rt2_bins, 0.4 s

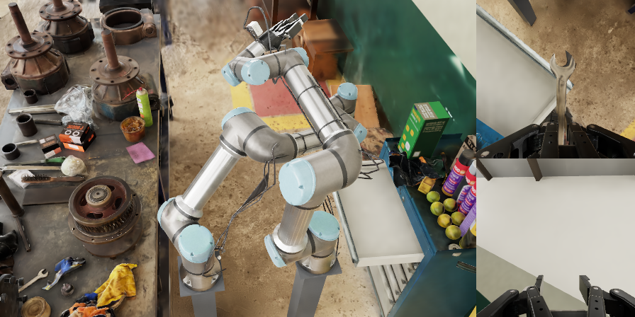R 485 -206 1403, 42 -83 37, -87 -25 43, 56. L 471 -457 797, 9 -13 -99, 82 57 0, 13. Camera -790 202 2138, 67 -10 -73, -15 -99 0

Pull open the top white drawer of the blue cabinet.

0 128 128 128 128 128 128 93 71 94 119 128 127 95 255
